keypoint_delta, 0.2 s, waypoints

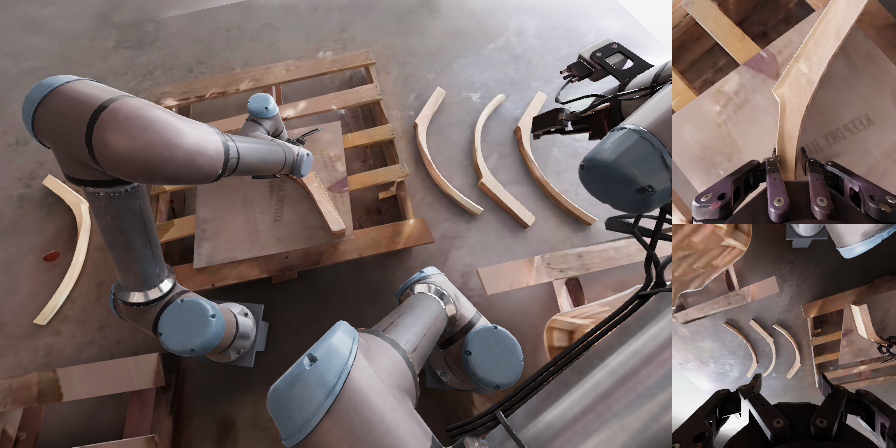R 379 446 356, 7 88 46, -99 2 11, 87. L -221 911 610, 3 100 2, -52 3 -86, 36. Camera 1079, -5 92 39, 100 5 0

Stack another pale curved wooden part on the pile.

L500504501518498528482501468
